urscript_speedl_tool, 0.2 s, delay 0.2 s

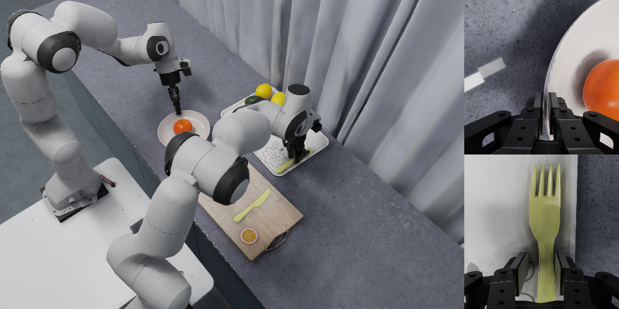R 226 1241 808, 7 99 -11, 57 -13 -81, 26. L -215 1201 1000, 17 83 -53, 22 -55 -80, 5. Camera 1265, 0 83 55, 100 0 0

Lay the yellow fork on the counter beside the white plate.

speedl(in_tool([0.000, -0.004, -0.001, -0.02, 0.02, -0.01]), a=5) # right
rq_move(255) # right
speedl(in_tool([0.000, -0.017, 0.021, 0.02, -0.01, -0.01]), a=5) # left
rq_move(254) # left
